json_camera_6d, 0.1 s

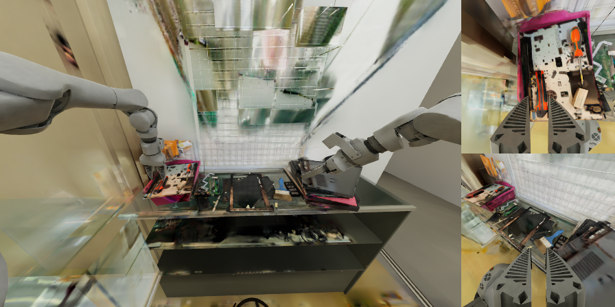R 352 97 594, -38 50 78, 79 -26 55, 38. L -388 130 692, -17 79 58, 98 12 13, 47. Base. Camera 572, -2 -91 -41
{"right": {"position": [0.352, 0.097, 0.594], "rotation": [-0.479, -0.827, 0.295, 0.793, -0.263, 0.550], "gripper": 0.038}, "left": {"position": [-0.388, 0.130, 0.692], "rotation": [-0.032, -0.595, 0.803, 0.984, 0.120, 0.128], "gripper": 0.047}, "base": [0.000, 0.000, 0.000]}

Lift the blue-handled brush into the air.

{"right": {"position": [0.352, 0.097, 0.594], "rotation": [-0.479, -0.826, 0.297, 0.793, -0.261, 0.551], "gripper": 0.038}, "left": {"position": [-0.390, 0.134, 0.688], "rotation": [-0.034, -0.586, 0.810, 0.985, 0.119, 0.128], "gripper": 0.048}, "base": [0.000, 0.000, 0.000]}
